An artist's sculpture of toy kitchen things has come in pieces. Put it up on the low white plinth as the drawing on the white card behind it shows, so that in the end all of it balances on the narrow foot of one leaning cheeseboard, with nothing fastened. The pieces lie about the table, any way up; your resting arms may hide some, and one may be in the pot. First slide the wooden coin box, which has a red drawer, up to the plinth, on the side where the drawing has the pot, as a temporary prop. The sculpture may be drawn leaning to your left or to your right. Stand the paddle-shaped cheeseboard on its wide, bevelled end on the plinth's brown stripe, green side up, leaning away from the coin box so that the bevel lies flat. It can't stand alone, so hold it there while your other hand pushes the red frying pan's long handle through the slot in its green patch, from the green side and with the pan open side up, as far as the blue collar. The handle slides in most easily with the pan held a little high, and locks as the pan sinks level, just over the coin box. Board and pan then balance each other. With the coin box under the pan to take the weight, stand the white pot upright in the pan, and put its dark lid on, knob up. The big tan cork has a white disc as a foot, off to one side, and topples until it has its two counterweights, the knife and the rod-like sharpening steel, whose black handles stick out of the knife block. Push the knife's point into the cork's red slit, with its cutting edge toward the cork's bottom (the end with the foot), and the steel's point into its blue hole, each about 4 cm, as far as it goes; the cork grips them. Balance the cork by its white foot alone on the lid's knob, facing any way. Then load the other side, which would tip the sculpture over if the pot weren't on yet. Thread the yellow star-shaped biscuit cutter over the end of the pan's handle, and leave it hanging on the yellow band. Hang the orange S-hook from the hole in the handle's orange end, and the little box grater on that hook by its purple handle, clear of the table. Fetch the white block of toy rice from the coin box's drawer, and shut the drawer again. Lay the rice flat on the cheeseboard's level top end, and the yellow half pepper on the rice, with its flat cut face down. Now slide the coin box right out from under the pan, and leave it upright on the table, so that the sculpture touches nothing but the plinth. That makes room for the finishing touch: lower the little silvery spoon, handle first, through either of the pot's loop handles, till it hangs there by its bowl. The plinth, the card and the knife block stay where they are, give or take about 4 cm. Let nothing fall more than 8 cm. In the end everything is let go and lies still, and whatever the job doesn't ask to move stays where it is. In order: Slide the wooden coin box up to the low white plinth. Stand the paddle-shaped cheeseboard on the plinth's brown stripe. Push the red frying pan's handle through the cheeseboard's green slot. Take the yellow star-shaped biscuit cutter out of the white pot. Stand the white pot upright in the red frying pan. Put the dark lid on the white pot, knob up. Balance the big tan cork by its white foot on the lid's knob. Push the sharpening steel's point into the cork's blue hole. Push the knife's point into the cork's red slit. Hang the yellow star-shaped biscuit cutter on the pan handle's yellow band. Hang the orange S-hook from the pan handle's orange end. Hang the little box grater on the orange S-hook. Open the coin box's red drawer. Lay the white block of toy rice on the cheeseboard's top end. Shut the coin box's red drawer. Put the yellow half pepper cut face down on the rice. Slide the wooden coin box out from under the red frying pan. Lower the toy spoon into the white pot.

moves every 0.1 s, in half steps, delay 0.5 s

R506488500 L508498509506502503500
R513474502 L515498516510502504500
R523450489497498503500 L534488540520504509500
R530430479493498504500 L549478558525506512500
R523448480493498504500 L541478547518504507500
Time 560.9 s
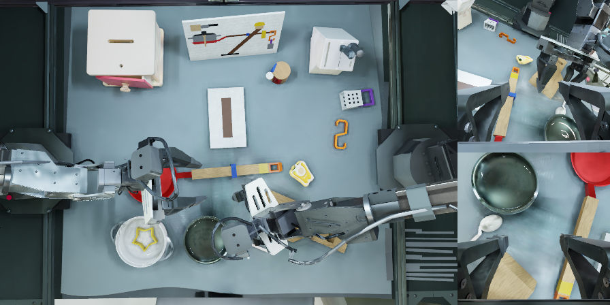C586 R508693228452588494536513408061 L489668246591541499485536592061

R522462459487496507500 L536476548520504509500
R525470439480494508500 L539476554524508510500
R522472437479492510500 L538474555523508509500
R522474431477492511500 L535472561520508509500
R523476427473494513500 L532472564518508510500
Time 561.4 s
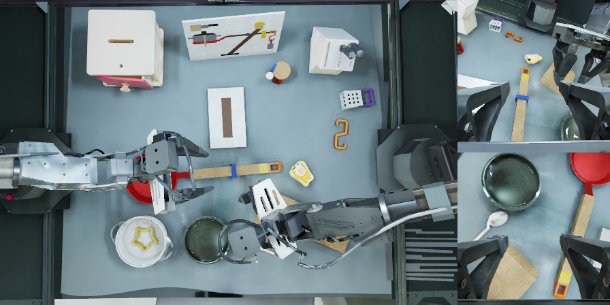C586 R512685226452588492536511407061 L494668254587549502486523596061

R523478424472494511500 L531470562514506509500
R525474425470496512500 L526470570518508510500
R526472427469500514500 L525468577521510510500
R526472435470500512500 L522468571518510510500
R526472441472502514500 L516468574518510510500
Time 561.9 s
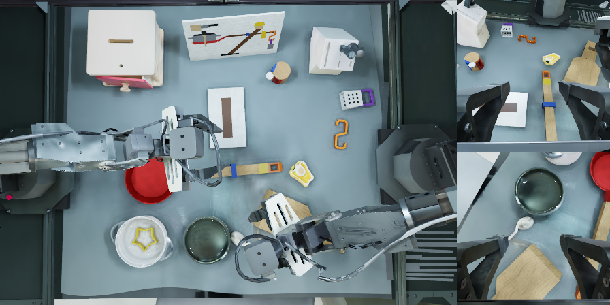C586 R518682212448582475541498409061 L501666266581558505493501600061

R529472449470506512500 L512466578520512511500
R527472454472506514500 L509466575518510510500
R530474462473510513500 L504468581518512510500
R531474472472516511500 L499468582520514511500
R528478480476516510500 L498470572515512510500
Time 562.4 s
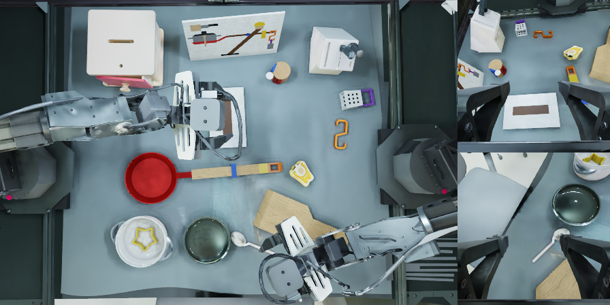C586 R523678199443571460542484411061 L504664280575565507502487599061

R531484492479520510500 L491478571517514511500
R524492502486516506500 L494480545510510507500
R530494513483524506500 L488486554513512510500
R521496513487520504500 L494482537511510506500
R529504527491524503500 L484490549514514509500
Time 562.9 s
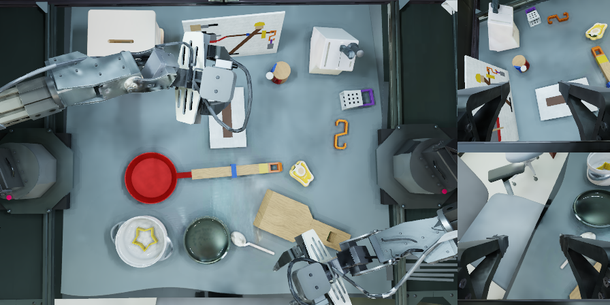C586 R530673192432556452536469412061 L503662298566574509518473595061

R538516547493532501500 L474496562517520514500
R531514540494526500500 L481492547513514510500
R529518544500524500500 L480490548508512509500
R531524557504526499500 L480492545510516510500
R533528560506526497500 L478492547513518510500
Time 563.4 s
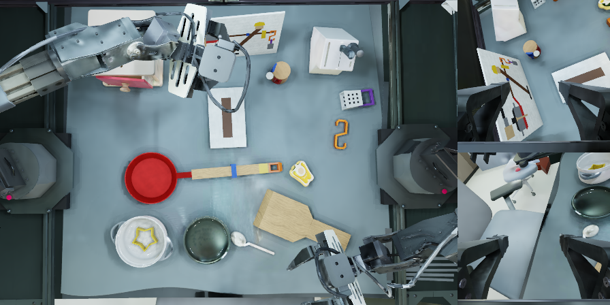C586 R536673195423549460522461410061 L499664308559580509533466588061

R535530561509524494500 L471492551511516511500
R536534565510526493500 L470492549510516510500
R538536570511526494500 L468492551508516511500
R527526547510516496500 L481488535506510506500
R527526547511514494500 L479488535506512506500
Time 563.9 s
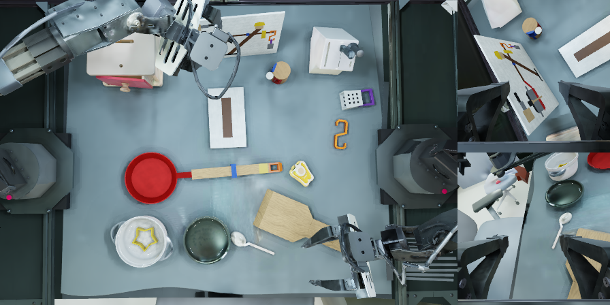C586 R542677206417550474505461408061 L493668317550586508548464580061

R532530555514518492500 L473490538506518509500
R539536563516520490500 L464492546508520511500
R541538541518520490500 L453492555507520513500
R539538517520518489500 L446494556506524514500
R531532503517514492500 L457492545503518511500
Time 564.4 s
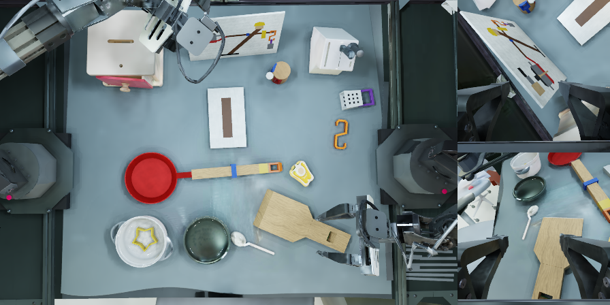C586 R549683218416554492488467406061 L486671325542591507562466571061

R529528472514512494500 L457490542503518511500
R527526445514512497500 L457490539503520509500
R530528431514508497500 L453492538501522510500
R537530432516508502500 L447492541500520511500
R543532438516508504500 L445492541499520510500
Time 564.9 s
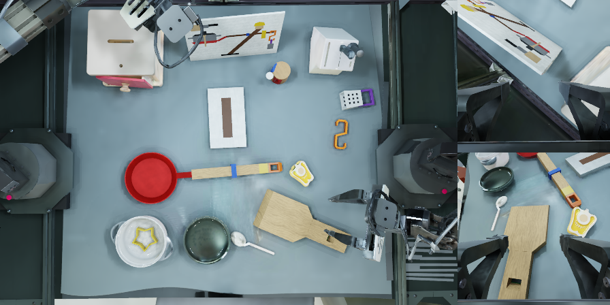C586 R558691227421560511472480406061 L475674336530595503578474557061

R549534438517508506500 L446492536499522510500
R531522458510504504500 L466486525501514504500
R536522465510504507500 L459488527499516504500
R544530465511506509500 L447492529496522507500
R546528464511504509500 L445496529494520508500
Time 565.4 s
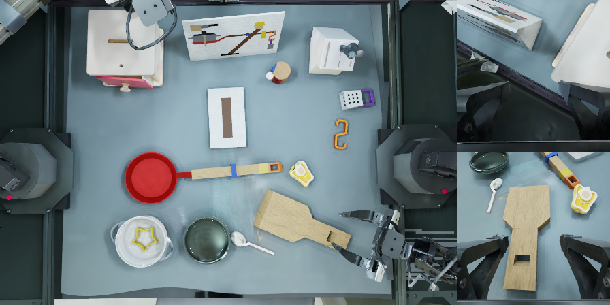C586 R565697215423560524464492407061 L464677343519598498589484542061

R533518473510502507500 L446510525494518506500
R521512485506502506500 L449526519493522504500
R514506489503502506500 L457528514493520504500
R509502492 L460540505490518504500
R503500494 L465544498490518504500
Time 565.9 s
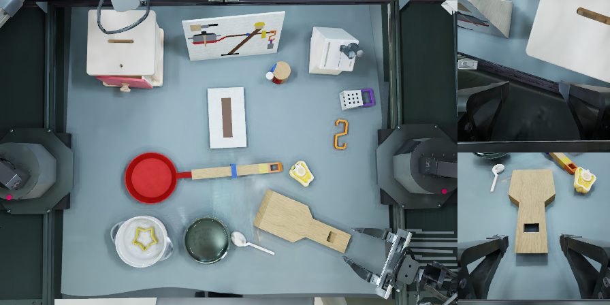C586 R574704207422554533461499408061 L452679349510599491596493527061

R499498496 L469546494491516503500
R500498494 L475534497493512501500
R499498496 L479526498494510500500
R499498496 L482520496494508500500
R500498494 L484514496494506500500
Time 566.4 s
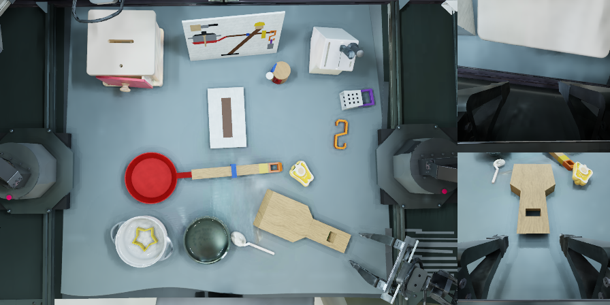C586 R577705205422551536459502409061 L442690351503598482600499508061

R499498496 L487508496
R500498494 L487508496497504500500
R500498497 L490504499
L492504497499504499500
R500498494 L492502497
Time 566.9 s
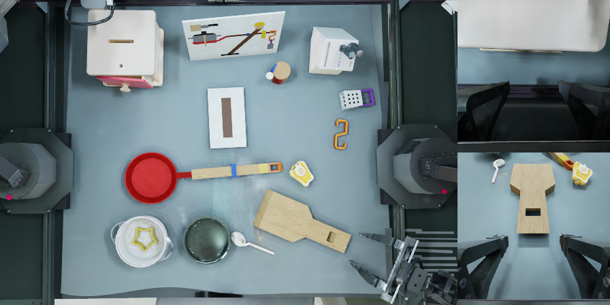C586 R577705205422551536459502409061 L438698351500597477600501500061

L492500497497502500500
L494496497
R500498494 L496492499
R499498496 L499488501
R501498496 L499488501
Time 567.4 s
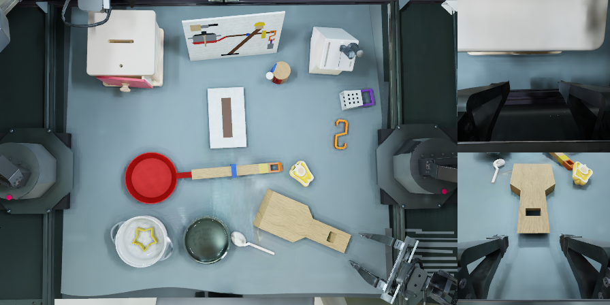C586 R577705205422551536459502409061 L436701350498597476600501497061

R500498497 L500488500
L500486500
L500486500
L499486501
L500486500
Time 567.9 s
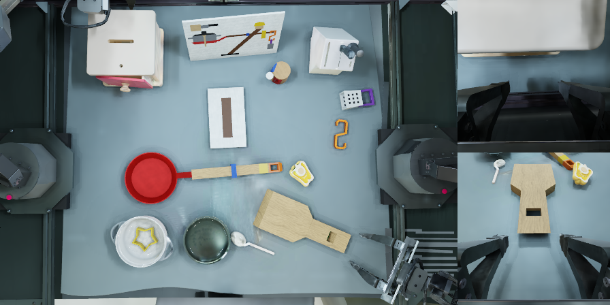C586 R577705205421551536459501409061 L435702350497597475600502496061

L500486500
L501486501
L501488501
L503486503
L503486503
L501488501
L503486503
L503488503
L503488503
L503486503
L503486503
L503488503
L504486501
L503486503
L503488503
L503486503
L504486501
L503486503
L504490499
L503492494
L504496484
L503498477503498497500
L510494470
L519492465
L531488455503498497500
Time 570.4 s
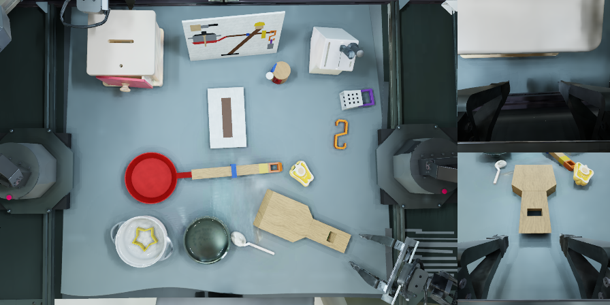C586 R577705204421550535460501409061 L435703350497596474600502496061

L540488447
L546486441503498497500
L553488431
L559490428500500497500
L563492424
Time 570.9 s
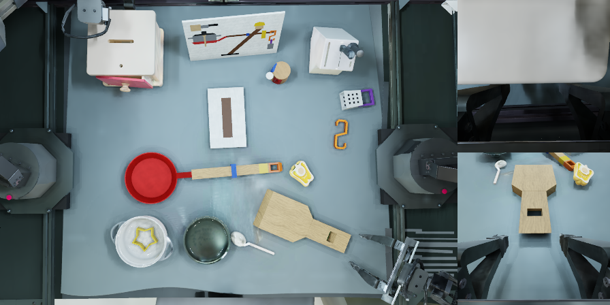C586 R577705204421550535460501409061 L436705343498597475600501498061

L560490427500498497500
L557492427
L557490427
L556492425
L557492427499498496500
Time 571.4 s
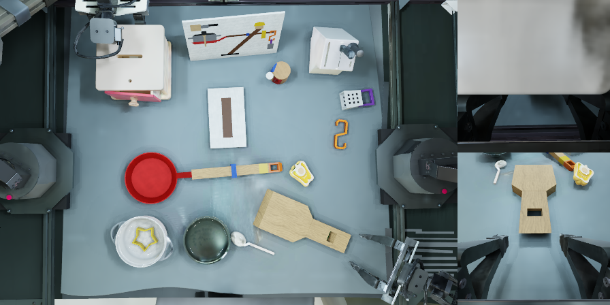C586 R577705204421550535460501409061 L444704332499597476600501500062

L553494431
L541494445
L536492451
L530492456
L529492458
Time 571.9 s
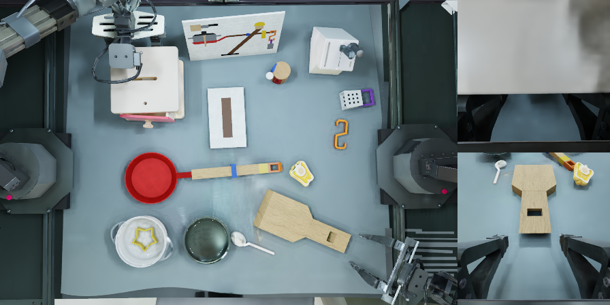C586 R577705204421550535460501409061 L452704319500597476600501502062

L527492462
L520492469
L520492472
L521492470
L523494466499500499500
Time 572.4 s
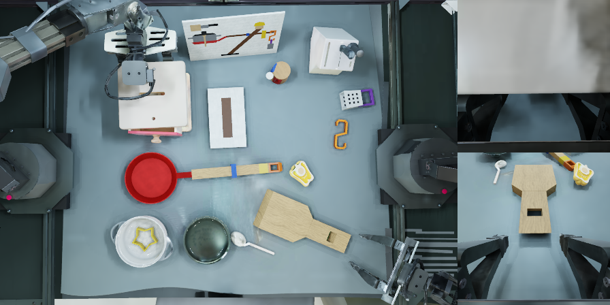C586 R577705204421550535460501409061 L457704314500597476600500503062

L520494469
L517494472
L516492473
L514494477
L514494477
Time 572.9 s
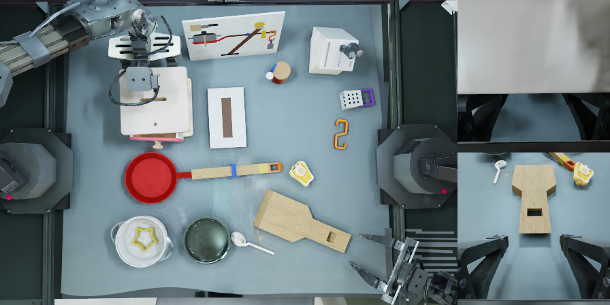C586 R577705204421550535460501409061 L459704311501597476600500503062

L513494479
L511492480
L511492480
L511492480
L511492480
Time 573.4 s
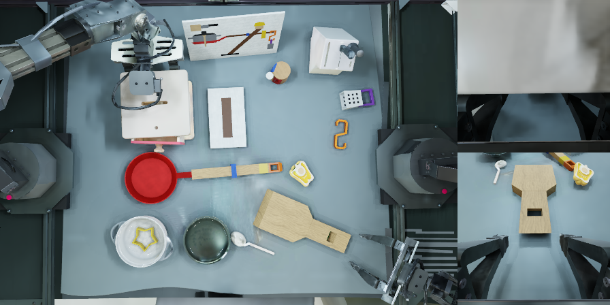C586 R577705204421550535460501409061 L460704310501597476600500503062

L511492480
L511494483
L506496492
L501498496
L503498497
L501498496
L504498496
L501498496
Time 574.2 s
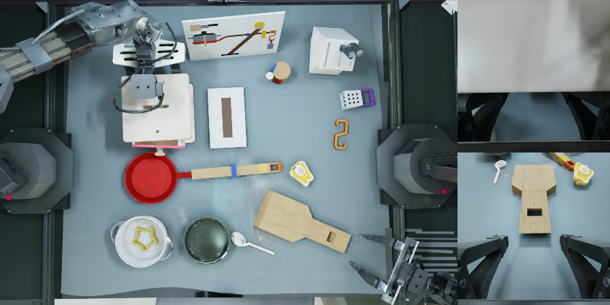C586 R577705204421550535460501409061 L461703307501597476600500503062

L504498496
L501498496
L501498496
L503498497
L504498496
L503488500
L503480503
L503456511
L504436521
L501422530501496499500
L495418535504494499500
L476422538504484499500
L459426538506474500500
L439434532507462499500
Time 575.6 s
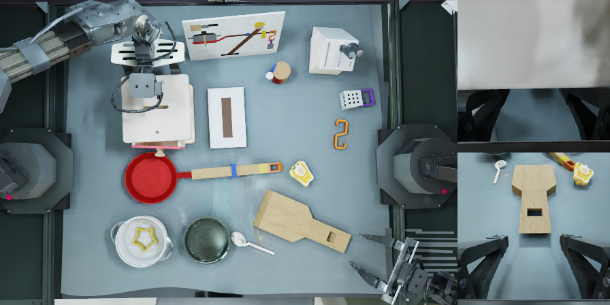C586 R577705204421550535460501409061 L461698307500597474600501502062

L426442528507456499500
L419452518506454500500
L416460512504454501500
L443476508503468500500
L442478504501468501500
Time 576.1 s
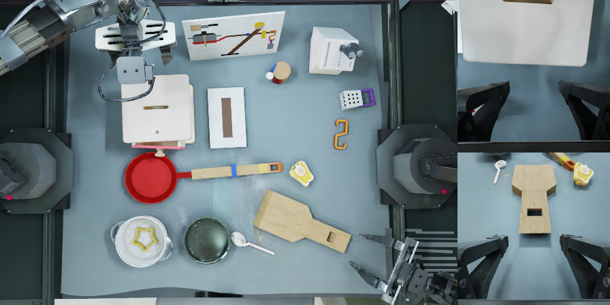C586 R577705204421550535460501409061 L454682311503597477599501517062

L434478498501462501500
L422474495503454500500
L417476492501452501500
L421480488501452501500
L422484484501452501500
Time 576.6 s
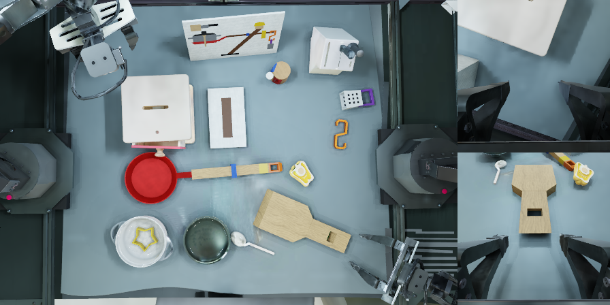C586 R577705204421550535460501409061 L441674311509598481590500544062

L432494480501454501500
L438500480500454500500
L468526481500454500500
L494548483499452499500
L521564485499458499500
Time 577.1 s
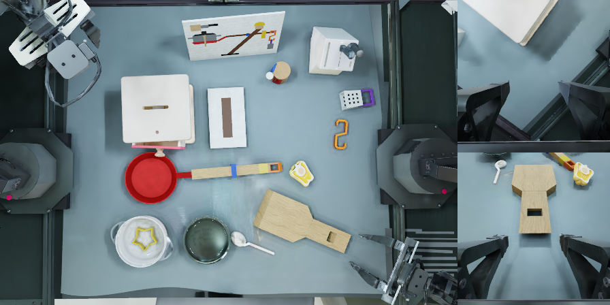C586 R577705204421550535460501409061 L425668307515598488570499572062

L537570483499466499500
L538564488499472499500
L537566483497472497500
L534572478497468497500
L528564480497472497500
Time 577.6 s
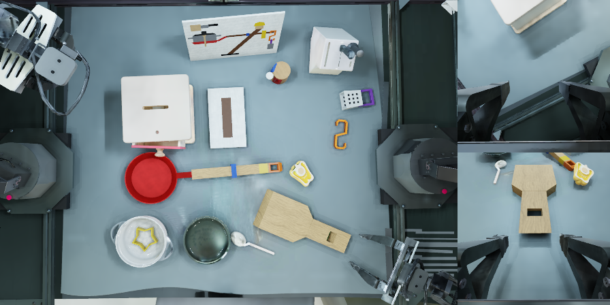C586 R577705204421550535460501409061 L421674301519598494541497591062

L524560479497474500500
L520558478496474499500
L516552479497478500500
L513544485497482500500
L509538489497484500500
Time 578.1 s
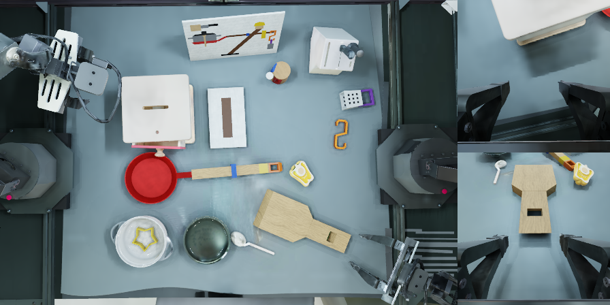C586 R577705204421550535460501409061 L430687296523597499521497598062

L507534490497486500500
L504528493499488501500
L501526493499490501500
L500524494499492501500
L501522496499492501500
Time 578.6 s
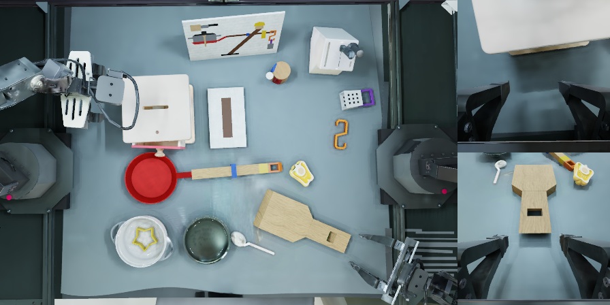C586 R577705204421550535460501409061 L433695291525597501507498600062

L500520497499492501500
L499518499499494501500
L500516500
L499514501
L497512503
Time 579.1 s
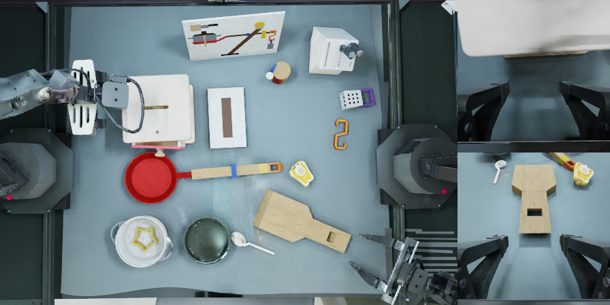C586 R577705204421550535460501409061 L434698289526596502500498600062

L499510504
L499510504
L497510506
L497510506
L497510506
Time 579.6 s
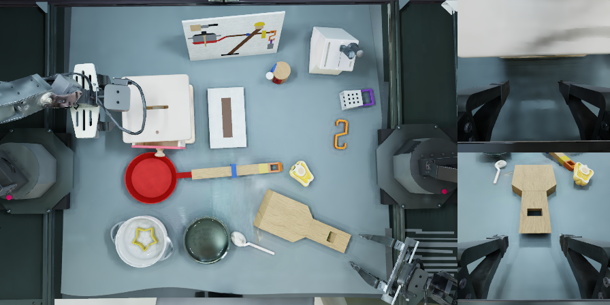C586 R577705204421550535460501409061 L435699288527596502499498600062

L497510506
L497510506
L497508506
L497508506
L497506506
L497506506
L497506506
L497506506
L497506506
L499504504
L497504503
L497504503
L499502504
